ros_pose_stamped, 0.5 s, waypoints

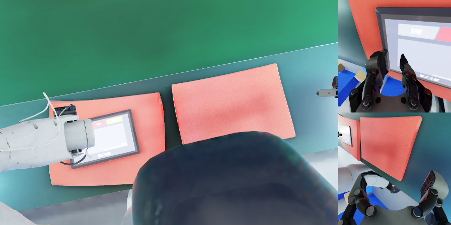R 289 -480 175, 28 62 -74, 22 -79 -58, 121. L 275 343 49, -1 33 -94, 3 -94 -33, 25. Camera 188 27 958, 15 -3 -99, -19 -98 0
right_pose: {position: {x: 0.2886, y: -0.4805, z: 0.1752}, orientation: {x: -0.930, y: -0.059, z: -0.169, w: 0.322}}
right_gripper: {position: 0.1206}
left_pose: {position: {x: 0.2747, y: 0.3430, z: 0.0492}, orientation: {x: -0.986, y: -0.015, z: 0.000, w: 0.167}}
left_gripper: {position: 0.0248}

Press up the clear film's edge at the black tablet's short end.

right_pose: {position: {x: 0.2884, y: -0.4806, z: 0.1750}, orientation: {x: -0.930, y: -0.059, z: -0.170, w: 0.321}}
left_pose: {position: {x: 0.2752, y: 0.3424, z: 0.0510}, orientation: {x: -0.995, y: -0.016, z: -0.002, w: 0.094}}
left_gripper: {position: 0.0398}
